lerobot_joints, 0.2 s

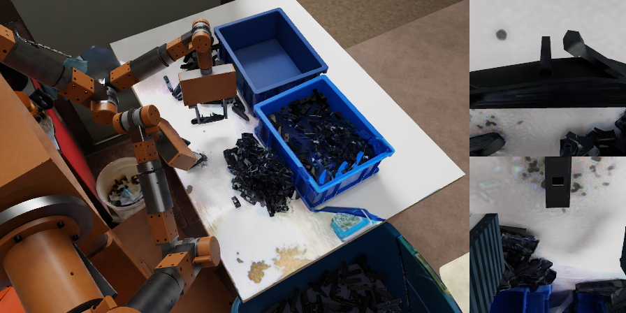R joints 130 -112 -142 -87 -6 111 -125, 368 55 87, 50 -2 -86, 5 100 0, 46. L joints -122 -107 112 -81 -15 115 -99, 500 129 64, -11 -22 -97, 91 -42 -1, 76. Camera 113 -465 988, 32 40 -86, 78 -63 0
{"right_j1.pos": 130.4, "right_j2.pos": -111.7, "right_j3.pos": -142.1, "right_j4.pos": -87.1, "right_j5.pos": -5.9, "right_j6.pos": 111.2, "right_j7.pos": -124.6, "right_grip.pos": 53, "left_j1.pos": -122.1, "left_j2.pos": -106.8, "left_j3.pos": 112.5, "left_j4.pos": -80.8, "left_j5.pos": -14.5, "left_j6.pos": 115.3, "left_j7.pos": -99.4, "left_grip.pos": 86}

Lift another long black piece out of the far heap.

{"right_j1.pos": 130.0, "right_j2.pos": -111.2, "right_j3.pos": -140.8, "right_j4.pos": -87.3, "right_j5.pos": -5.1, "right_j6.pos": 111.1, "right_j7.pos": -124.6, "right_grip.pos": 52, "left_j1.pos": -122.1, "left_j2.pos": -106.8, "left_j3.pos": 112.5, "left_j4.pos": -80.8, "left_j5.pos": -14.5, "left_j6.pos": 115.3, "left_j7.pos": -99.4, "left_grip.pos": 68}
